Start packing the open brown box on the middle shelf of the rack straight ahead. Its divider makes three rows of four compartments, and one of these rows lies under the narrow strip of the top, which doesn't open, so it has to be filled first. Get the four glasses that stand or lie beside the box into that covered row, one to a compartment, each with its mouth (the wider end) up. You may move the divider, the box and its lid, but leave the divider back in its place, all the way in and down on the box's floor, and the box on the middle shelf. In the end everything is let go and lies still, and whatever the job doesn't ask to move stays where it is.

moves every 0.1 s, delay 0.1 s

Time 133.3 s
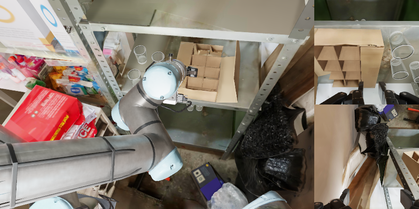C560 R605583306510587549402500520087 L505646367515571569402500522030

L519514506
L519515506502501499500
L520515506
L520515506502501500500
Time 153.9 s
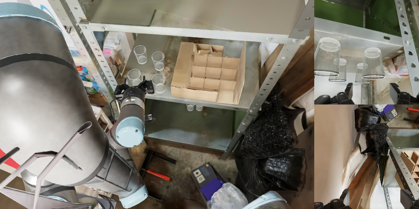C560 R605583306510587549402500520087 L461662370491543590401500490068

L494500500500499501500
L494501499
L494501499
L495500500
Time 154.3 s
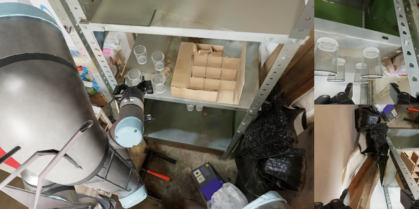C560 R605583306510587549402500520087 L460662369490543590401500490068

L496500500
L497500500
L498500500
L498500500
L498500500
L498500500
L498500500
L498500500
L498500500
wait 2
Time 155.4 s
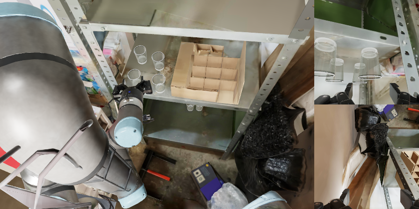C560 R605583306510587549402500520087 L459662369490543590401500489068

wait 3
L500502505
L500504510
L500506514
L500508516
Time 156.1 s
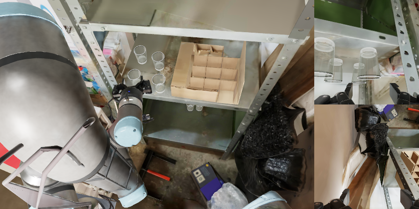C560 R605583306510587549402500520087 L458663371490543590401499489068

L500508516
L499508515
L499507514
L499506513
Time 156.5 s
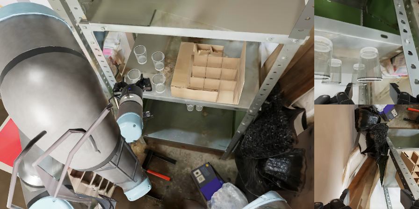C560 R605583306510587549402500520087 L458665375490543590401499489068

L500506511
L500505510
L500505509
L500504509
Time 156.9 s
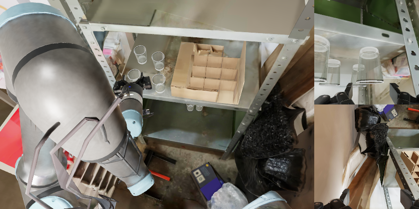C560 R605583306510587549402500520087 L458666377490543590401499489068

L500504508
L500504507
L501503506
L501503505
